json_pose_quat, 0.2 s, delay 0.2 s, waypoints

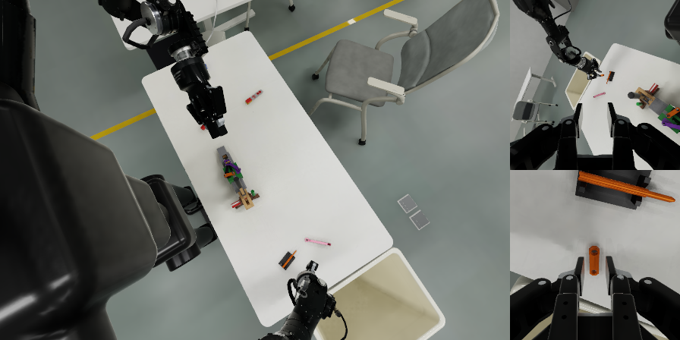R 346 -407 37, 10 -14 -98, 83 56 1, 25. L 294 83 385, -2 -88 -48, -51 42 -75, 34. Camera 280 -142 846, 11 21 -97, 89 -46 0
{"right": {"position": [0.346, -0.407, 0.037], "rotation": [0.080, 0.467, 0.880, -0.039], "gripper": 0.025}, "left": {"position": [0.294, 0.083, 0.385], "rotation": [0.143, 0.221, -0.831, 0.490], "gripper": 0.034}}

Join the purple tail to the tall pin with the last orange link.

{"right": {"position": [0.346, -0.407, 0.027], "rotation": [0.079, 0.467, 0.880, -0.040], "gripper": 0.026}, "left": {"position": [0.293, 0.083, 0.386], "rotation": [0.144, 0.222, -0.831, 0.490]}}
